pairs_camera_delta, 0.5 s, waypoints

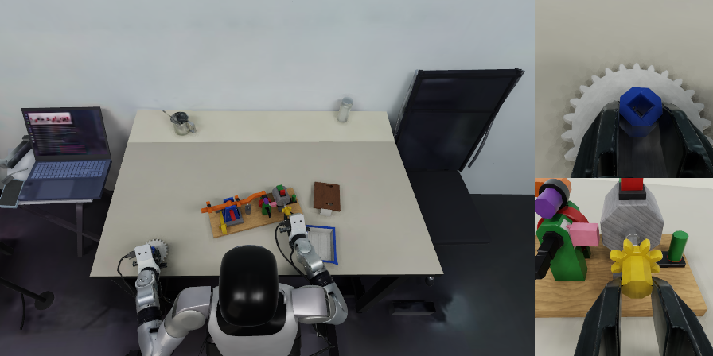R 76 135 1134, -26 -60 75, 96 -20 17, 17. L -398 254 1090, -20 -41 89, 98 -16 14, 24. Camera 1068, 2 -57 -82

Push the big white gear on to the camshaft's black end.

R: position x=-4 y=+2 z=-3 rotation rx=+0.0 ry=+0.0 rz=-0.3 grip=-17 | L: position x=+0 y=+2 z=+1 rotation rx=-0.5 ry=+0.2 rz=-0.1 grip=-24
